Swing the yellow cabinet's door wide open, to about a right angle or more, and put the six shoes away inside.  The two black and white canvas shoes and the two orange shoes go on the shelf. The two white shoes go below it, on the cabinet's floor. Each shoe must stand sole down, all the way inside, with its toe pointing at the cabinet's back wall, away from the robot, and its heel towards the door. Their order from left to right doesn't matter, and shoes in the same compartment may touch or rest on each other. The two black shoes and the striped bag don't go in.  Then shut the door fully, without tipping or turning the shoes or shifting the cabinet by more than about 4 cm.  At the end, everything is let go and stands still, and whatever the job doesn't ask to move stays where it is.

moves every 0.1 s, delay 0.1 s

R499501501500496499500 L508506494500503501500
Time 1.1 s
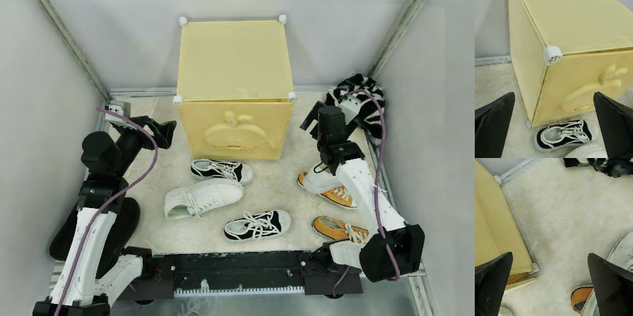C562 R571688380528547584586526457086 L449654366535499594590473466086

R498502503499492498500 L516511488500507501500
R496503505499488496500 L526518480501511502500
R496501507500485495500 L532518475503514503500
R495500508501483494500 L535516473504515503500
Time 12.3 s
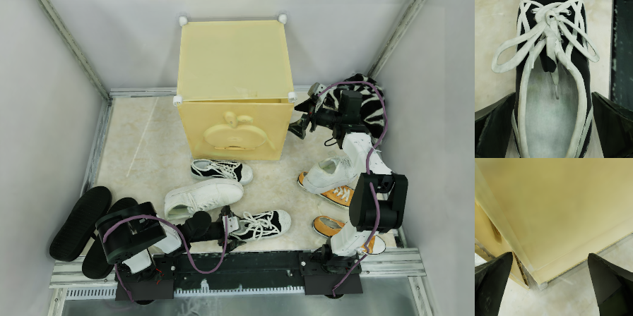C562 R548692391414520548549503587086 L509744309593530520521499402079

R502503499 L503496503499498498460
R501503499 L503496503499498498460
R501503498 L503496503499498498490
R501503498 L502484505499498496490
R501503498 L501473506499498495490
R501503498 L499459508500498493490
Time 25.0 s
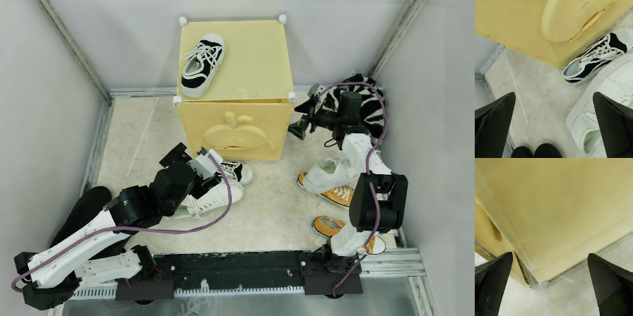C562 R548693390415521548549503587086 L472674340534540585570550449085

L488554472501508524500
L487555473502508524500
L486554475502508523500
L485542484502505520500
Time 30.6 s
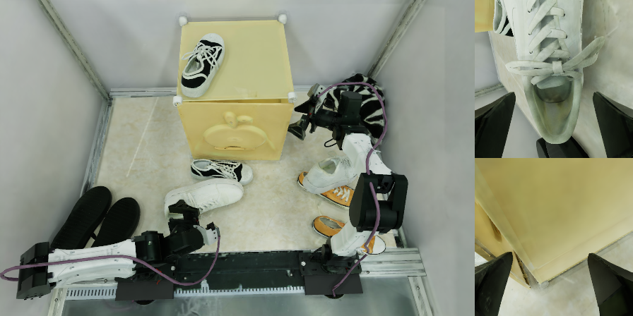C562 R548693390415521548549503587086 L457731324529555578513579440085

L512513526502497491500
L513509523503498491500
L516501515503501491500
L515499507502503492500
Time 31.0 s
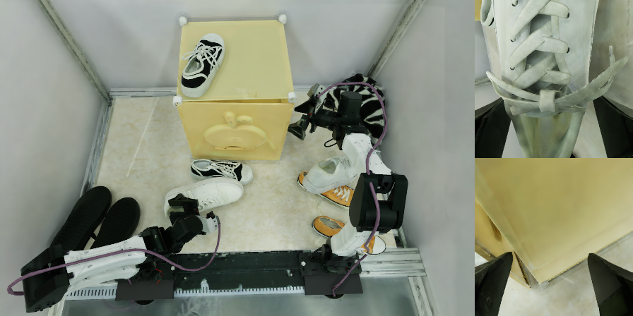C562 R548693390415521548549503587086 L455736332523554581520579442085

L514499502500504493500
L513499500500504494500
L511499499499504495460
L510499499500503496460
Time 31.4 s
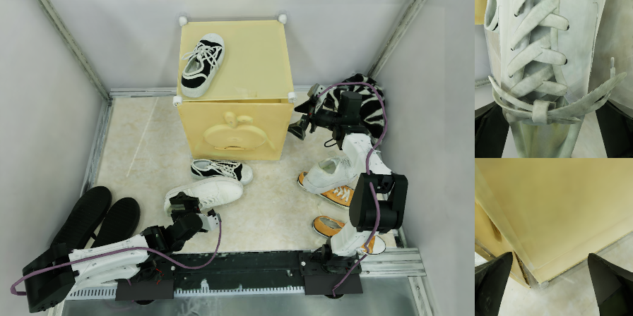C562 R548693390415521548549503587086 L457736333524551582522580444081

L509501498498504496460
L509503497498504496460
L509503497498504496460
L509503497498504497460
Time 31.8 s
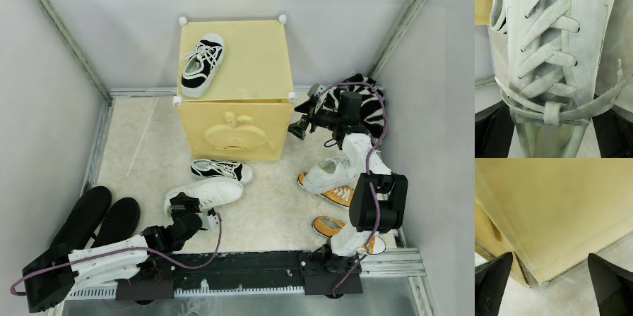C562 R548693390415521548549503587086 L457735334524551583522580445075

L509492490499504496490
L509480482501504495490
L512465472501503494490
L517450466501502492490
L530450475496499488490
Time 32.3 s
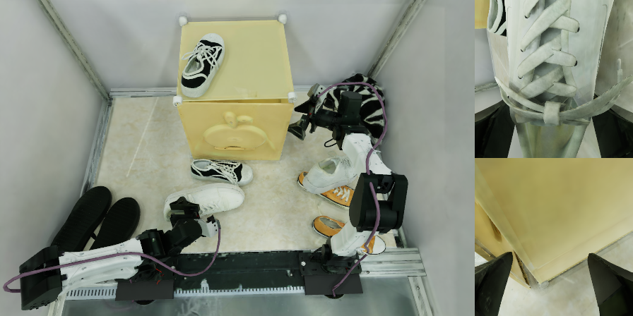C562 R548693390415521548549503587086 L458734327529553579516579441075

L537455485491494483490
L532468496491490483490
L538477494488491483490
L546478491485494481490
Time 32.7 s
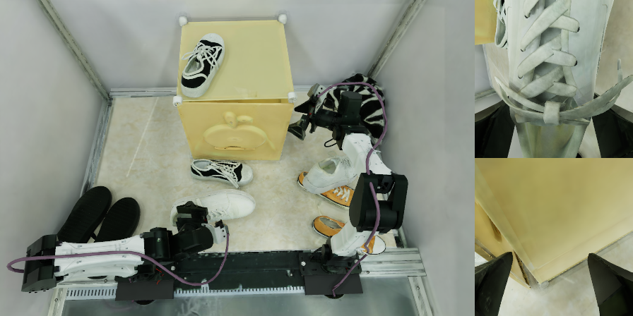C562 R548693390415521548549503587086 L466727321531560574516573434075

L548474492486495479490
L556471491485494478490
L558472490483494479490
L553475492485494481490
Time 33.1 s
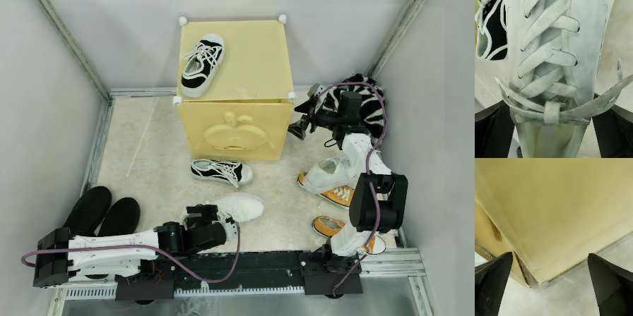C562 R548693390415521548549503587086 L475726317532570564522560423075

L556476491484493482490
L557477490483492482490
L555476491484492483490
L559477490483492483490
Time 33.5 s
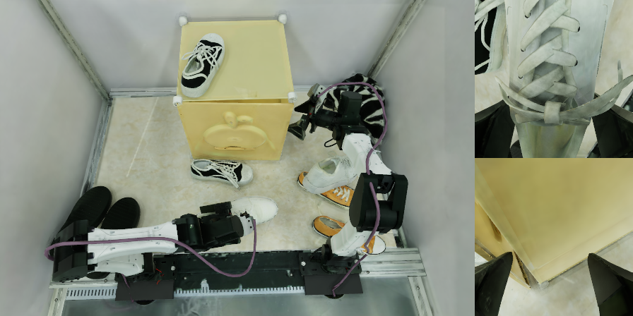C562 R548693390415521548549503587086 L485726314532578554527547416075

L559478489482492484490
L556478490484492485490
L559480489483492484490
L559481488483492484490
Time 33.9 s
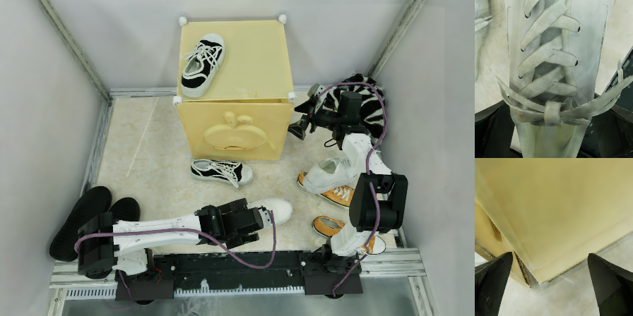C562 R548693390415521548549503587086 L499726310533585540535529411075

L558481488483492485490
L560486487483492486490
L559492486483492487490
L546501489486493489490
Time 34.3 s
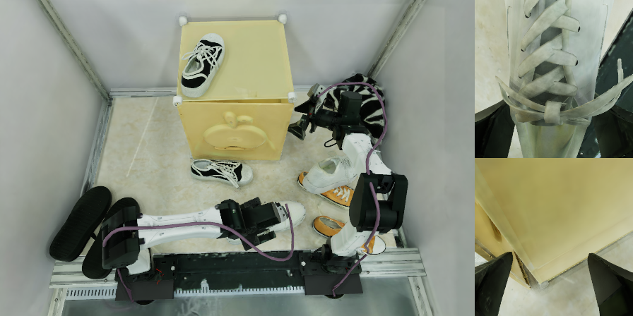C562 R548693390415521548549503587086 L511728306533590528541513410075

L533507492490494491490
L522510495494496493490
L520512498496496493490
L518515499497497494490
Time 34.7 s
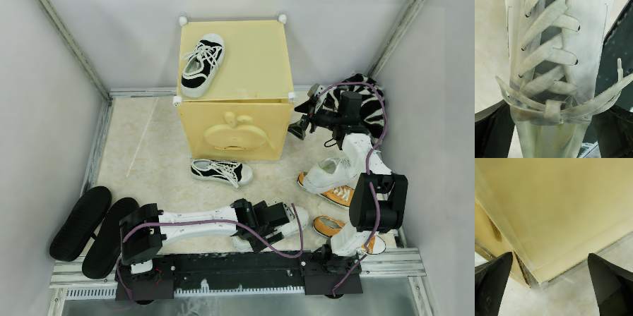C562 R548693390415521548549503587086 L515734303530593520544505411075

L516519500497497495490
L516509500498498494490
L517505501499498493490
L517504502499498493490
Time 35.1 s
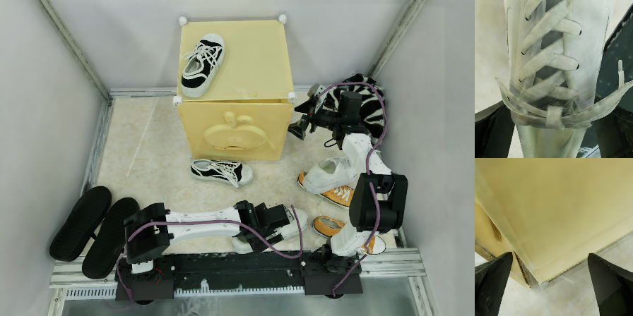C562 R548693390415521548549503587086 L515739303528594519545504411075

L517504502499498493490
L517504502499498493514
L518504502500498493512
L517504502499498493511
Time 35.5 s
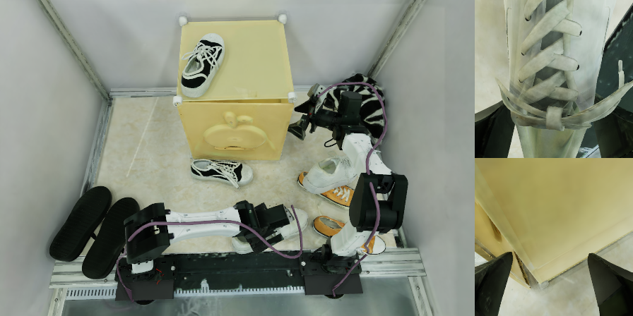C562 R548693390415521548549503587086 L515739303528594519545504411075

L511502501499498495500
L505486499499499497500
L503473498
L501450498
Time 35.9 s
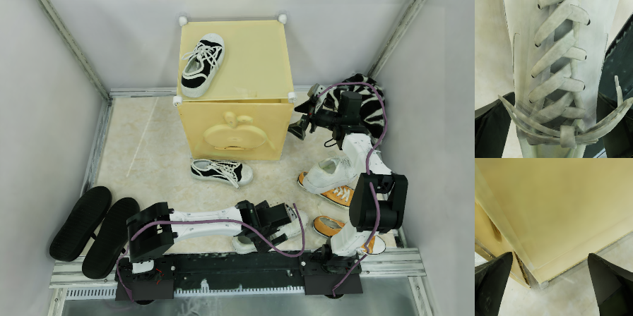C562 R548693390415521548549503587086 L519740304532593519546502411085

L502428499
L493428506498504493500
L476439512497508491500
L464456515496511492500
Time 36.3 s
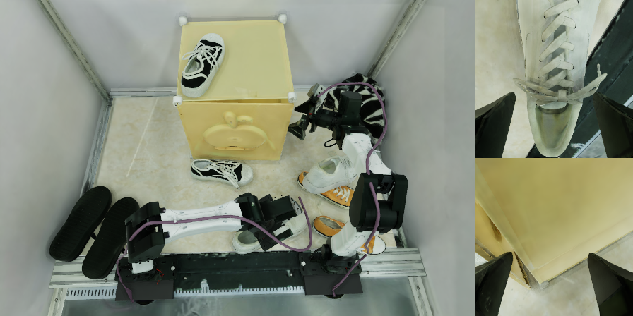C562 R548693390415521548549503587086 L521727305535592518546500411085

L461468518496514490500
L463479516496516489500
L466485515496517488500
L471482518498516483500
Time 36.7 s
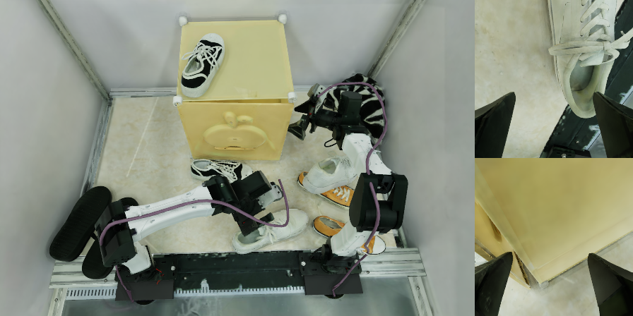C562 R548693390415521548549503587086 L510719313542590513542494409085

L476479521500516479500
L477479520501516478500
L479480522503515477500
L480481522504514477500
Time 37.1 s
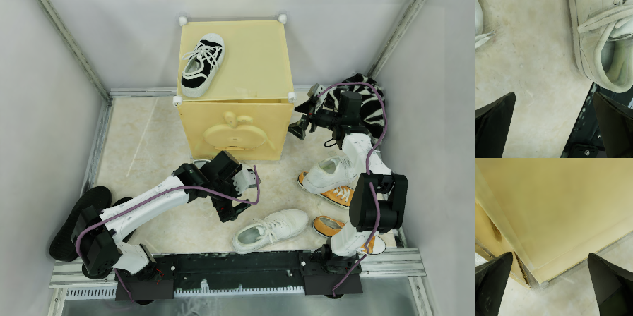C562 R548693390415521548549503587086 L497716323556583507534486407085

L481483522505513477500
L481483523507512477500
L482484524508512476500
L482485524509512476500
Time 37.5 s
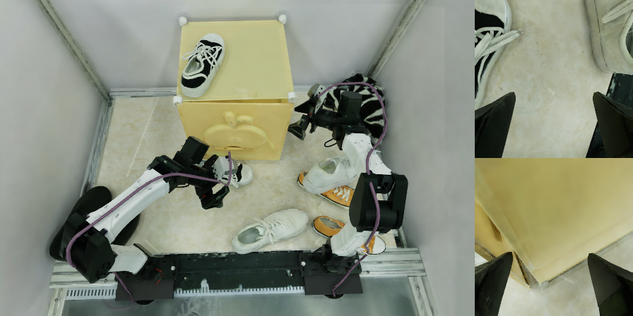C562 R548693390415521548549503587086 L487715333569572508529482406085

L491485514508512481500
L492487514508511481500
L491491516508511481500
L484496522508509480500
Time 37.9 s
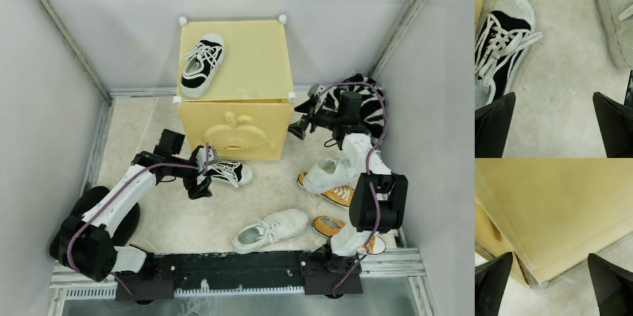C562 R548693390415521548549503587086 L480713341579560510523485404085

L487498518506507484500
L489500515507508484500
L490500515508509483500
L485503520509508481500
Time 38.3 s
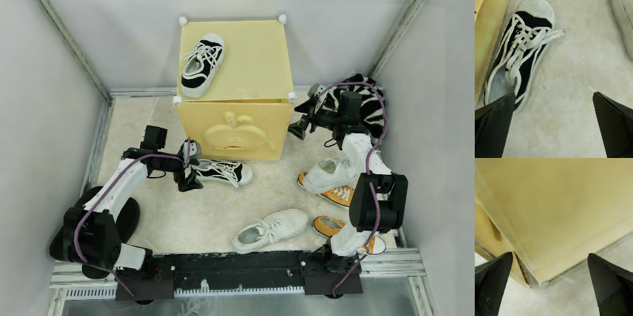C562 R548693390415521548549503587086 L473715349585552513523487403085

L487502516506506484500
L491503514508506484500
L495500511509507484500
L494501512509506484500
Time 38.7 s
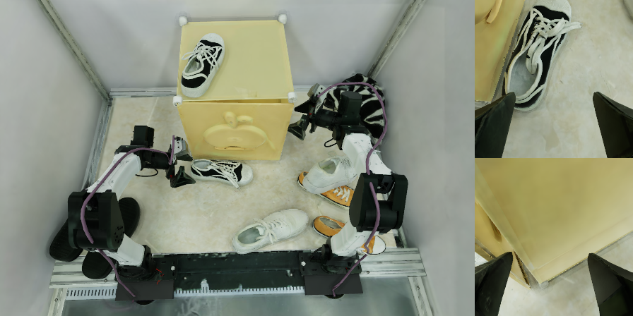C562 R548693390415521548549503587086 L466720356590541514520489403085

L492502512507504485500
L495498510507504486500
L501491507507505488500
L503489506506504489500
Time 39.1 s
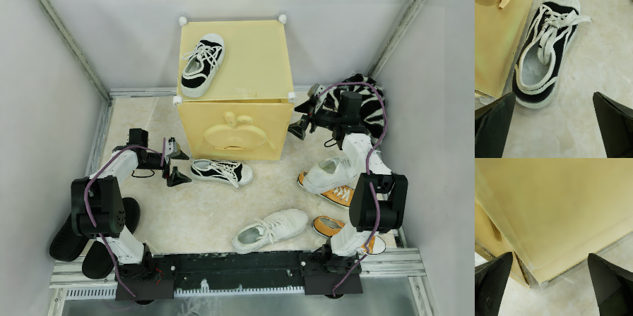C562 R548693390415521548549503587086 L461726360593533514518491402085

L503488507506503490500
L502487508505503490500
L501488508505502490500
L501488509505502491500
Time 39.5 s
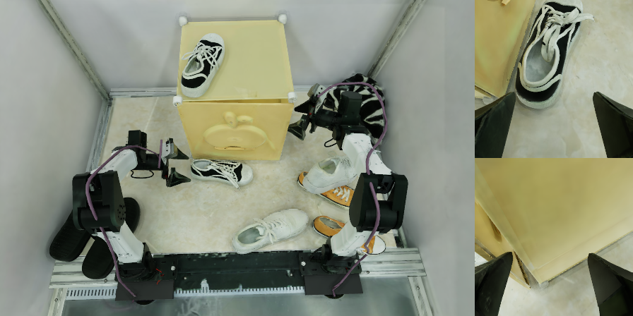C562 R548693390415521548549503587086 L460727362595528514517494402085

L500488507504502491500
L502486507504502491500
L503485505503502492500
L505483503502502493500
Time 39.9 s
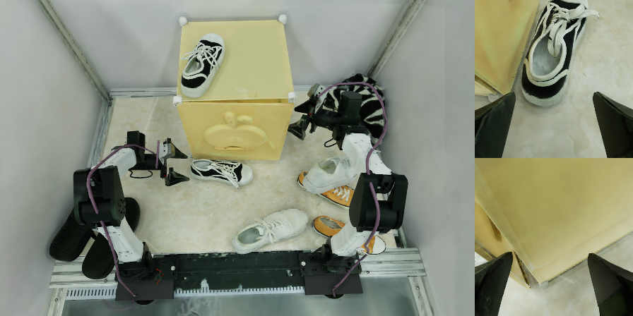C562 R548693390415521548549503587086 L459729363595526515517496401085

L506481502502502493500
L506482502502502493500
L506482502501502493500
L506482502501502493500
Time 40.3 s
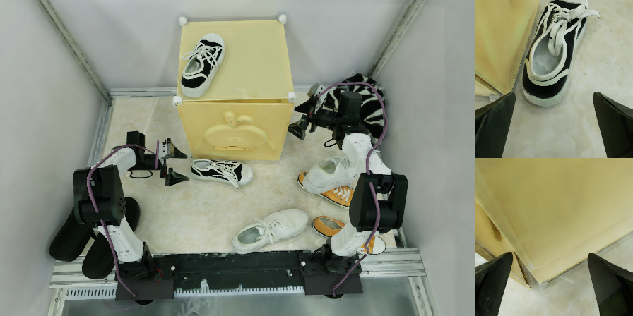C562 R548693390415521548549503587086 L459729363596525515516496401085

L505483502501501494500
L505483502501501494500
L505483501501501494500
L505483501501501494500
L505483501501501494500
L505483501501501494500
L505483501501501494500
L505483501501501494500
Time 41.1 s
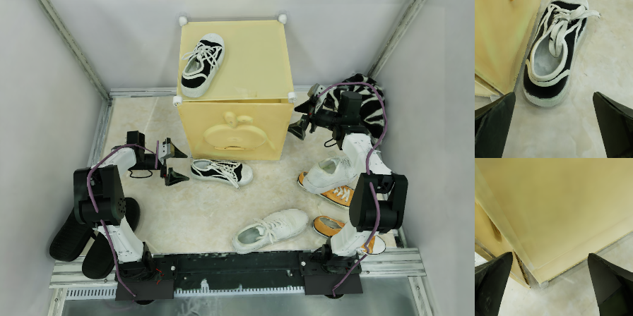C562 R548693390415521548549503587086 L459729364596525515516497401085

L505484501501501494500
L504486501500501496500
L503490501500501497500
L502493500
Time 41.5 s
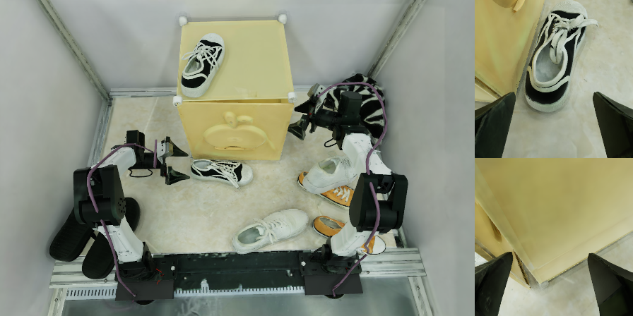C562 R548693390415521548549503587086 L460726364597521514515497401085

L502495499
L502496499
L501496499
L501496499
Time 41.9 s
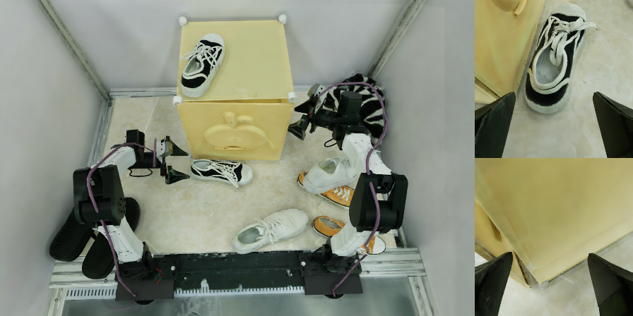C562 R548693390415521548549503587086 L460726364597520514515497401085

L501496500
L501497500
L501497501
L501497500
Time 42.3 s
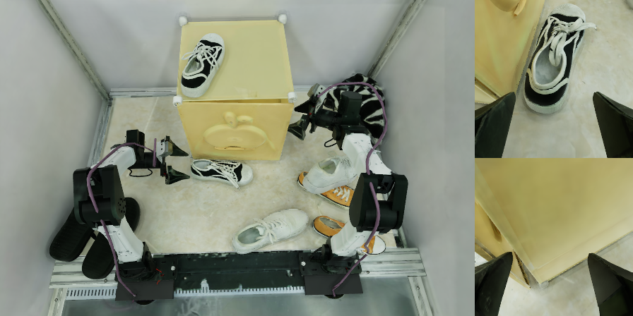C562 R548693390415521548549503587086 L460725364597520514515496401085

L501497500
L501497500
L501497500
L501497500
L501508502
L500520504
L500535506500500501500
L500548507
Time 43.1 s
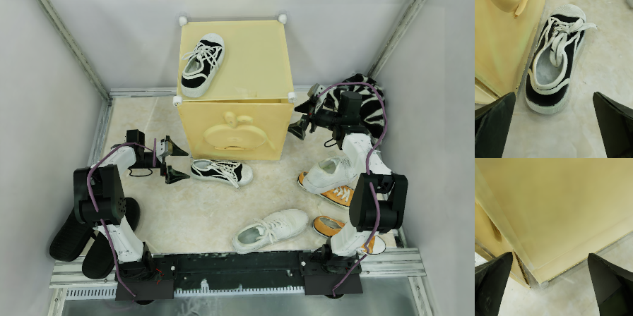C562 R548693390415521548549503587086 L460726364597519514515496401085

L500543504500500502500
L506538500
L513531498499500503500
L519527496499500504500
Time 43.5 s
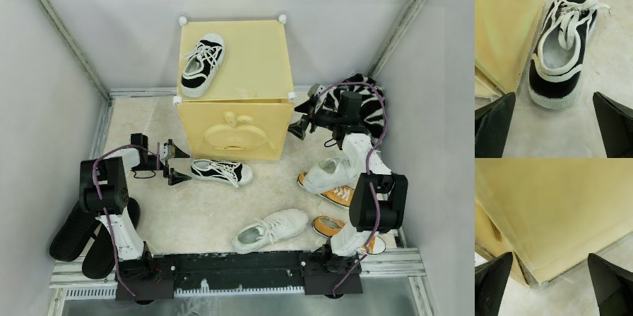C562 R548693390415521548549503587086 L460735367597519514515498401085

L523525493497500504500
L519521488497499504500
L511516486497498505500
L505512486498497505500
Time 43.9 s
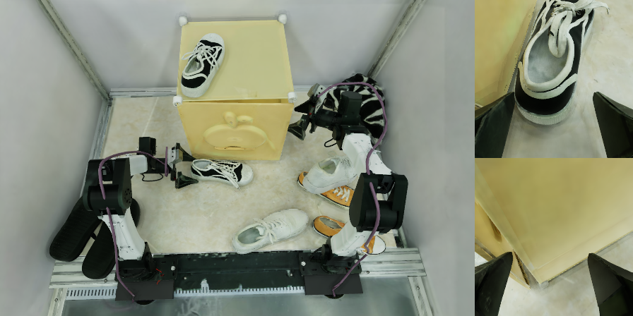C562 R548693390415521548549503587086 L466740365597519512513498401085

L505511486496498505500
L505511483495498504500
L505511482495499504500
L505511479495499504500
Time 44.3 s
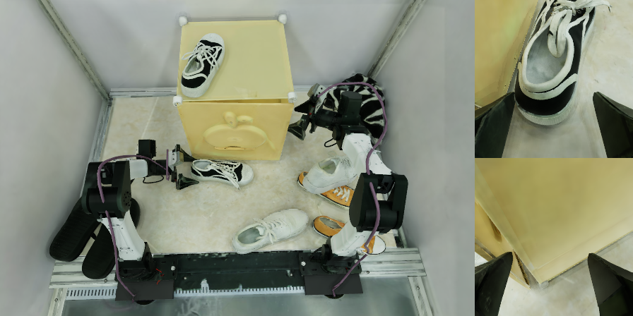C562 R548693390415521548549503587086 L466740365597519515515501401085

L506511478494500504500
L506510478494500503500
L506510481494500503500
L505511483493500503500
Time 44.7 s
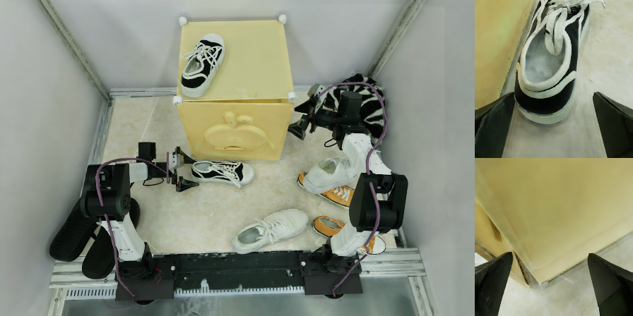C562 R548693390415521548549503587086 L467740363597520515515502401085

L505511485493500503500
L504510486494500503500
L504510486494500503500
L504511486494500503500
L504510485494500503500
L504510486494500503500
L504510486494500503500
L504511486494500503500
L504511486494500503500
L504510486494500503500
L504510486494500503500
L504510486494500503500
L504510485494500503500
L504510486494500503500
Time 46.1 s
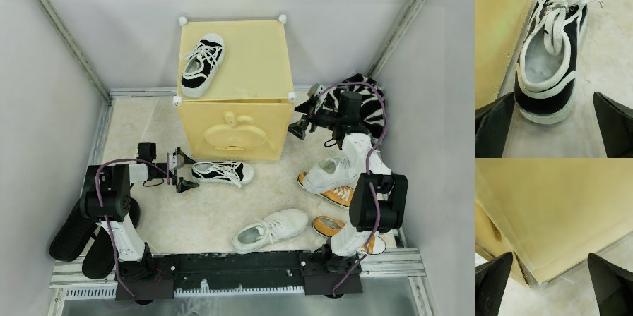C562 R548693390415521548549503587086 L467740362597520515515502401085

L504510487494499503500
L503510488494499503500
L503510488494499503500
L503510489493500503500
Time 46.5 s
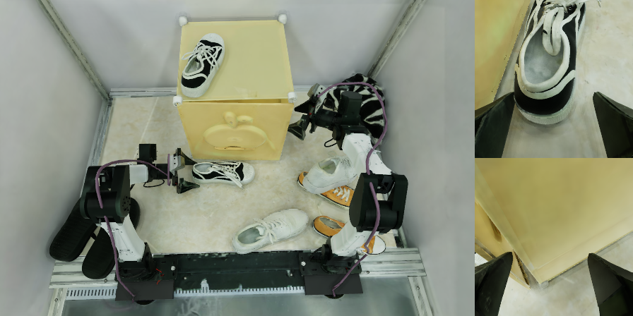C562 R548693390415521548549503587086 L467740361597520515515502401085

L503510489493500502500
L503510489493500502500
L503510489493500502500
L503510489493500502500
L503510489493500502500
L503510489493500502500
L502509489494500502500
L502509489494500502500
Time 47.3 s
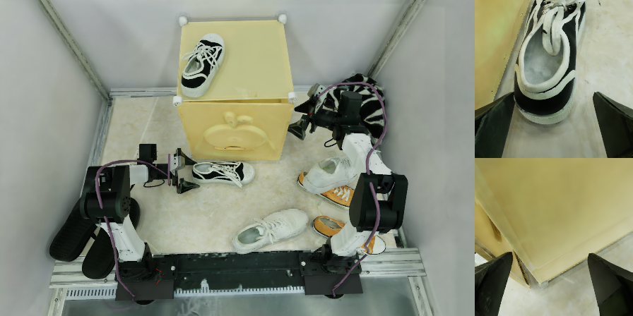C562 R548693390415521548549503587086 L467740361597521516515503401085

L502509489493500501500
L502509490493500501500
L502508490493500501500
L502508490493500501500
L502509490493500501500
L502508490493500500500
L502508490493500500500
L502508490493500500500
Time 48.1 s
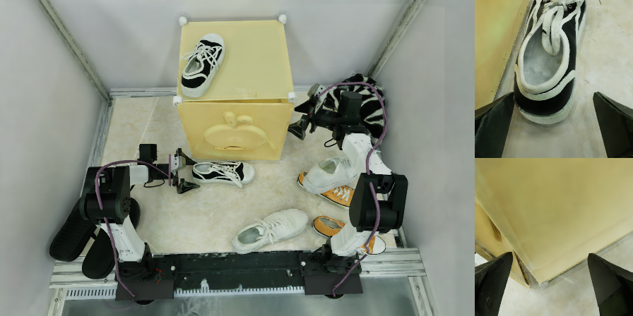C562 R548693390415521548549503587086 L467740361596522516516503401085

L504508496493502500500
L506509503493503501500
L512508507493504501500
L517509511495504501500
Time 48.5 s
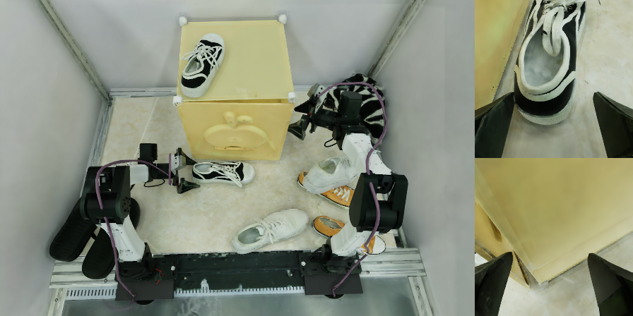C562 R548693390415521548549503587086 L468740361597522515515501401085

L521509510497503501500
L524510509497501501500
L525510509
L524510508
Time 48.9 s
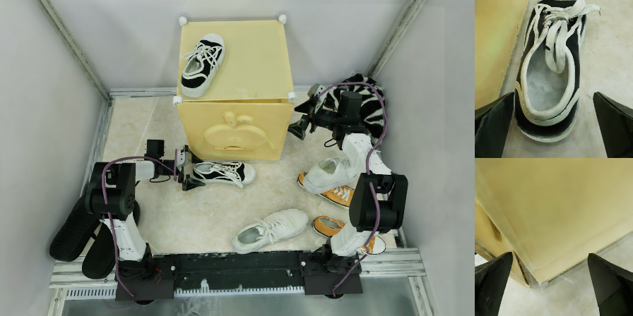C562 R548693390415521548549503587086 L473740363597521510511499401085

L516510507499499502500
L508511505
L504511504
L502511503
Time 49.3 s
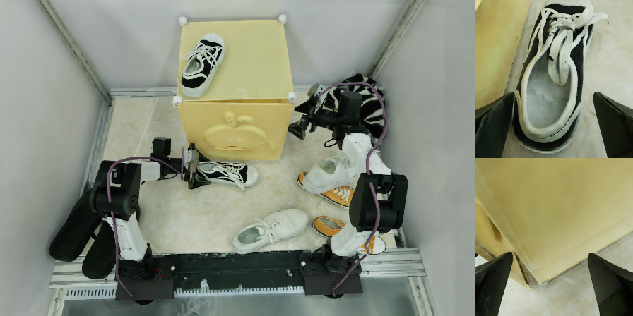C562 R548693390415521548549503587086 L478740364597521510511497401085

L502511503
L502511503
L502511503500499502460
L502511503500499502460
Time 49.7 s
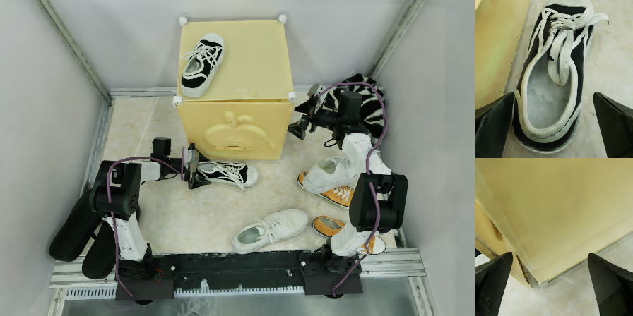C562 R548693390415521548549503587086 L478740364597521510511498401080

L502511501498500501460
L501511500498500501460
L501511500498500501460
L501511500498500501460
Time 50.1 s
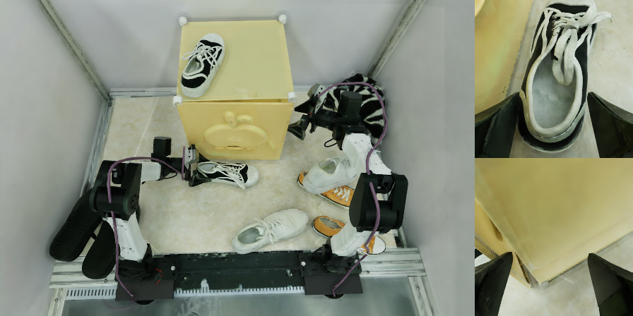C562 R548693390415521548549503587086 L479740365597522511511498401072

L501504492498500500490
L501498483498500499490
L501487473499500497490
L502478464498501496490
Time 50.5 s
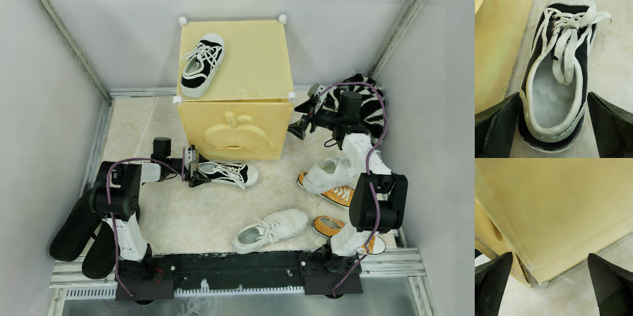C562 R548693390415521548549503587086 L479740363597522512512499401072

L502475471499501495490
L502465478502501495460
L500456484506500494460
L500449488509499494460
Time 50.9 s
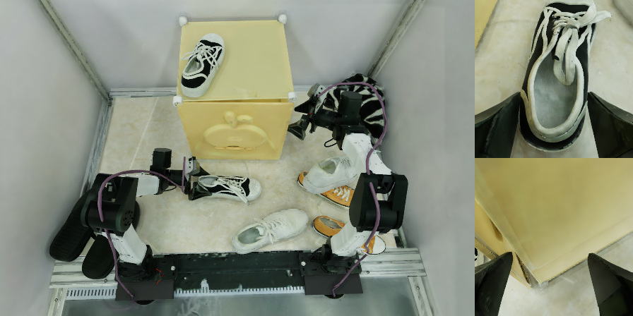C562 R548693390415521548549503587086 L480739350597523509512488401070

L501445486512496495490
L503447485513492497490
L504452481511489499490
L507456480511486498490
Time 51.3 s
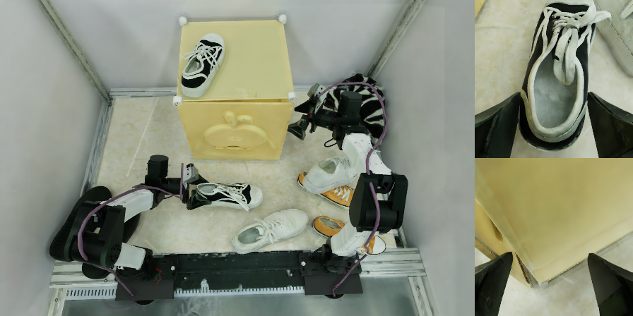C562 R548693390415521548549503587086 L480731339596524511516484402070

L509458483512483497490
L509461484512481496490
L507464499513484495490
R497500497 L511459504515484493490
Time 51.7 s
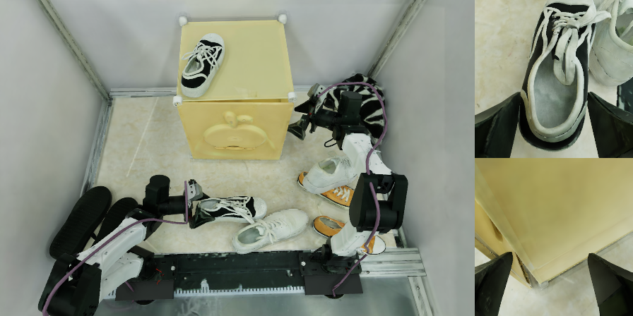C562 R548693390415521548549503587086 L482726324594529520525484404070

R494500494 L516457501515486491490
R491500491 L521455493517486489490
R492500492 L517454498517490488490
R492501485 L520451495515493487490
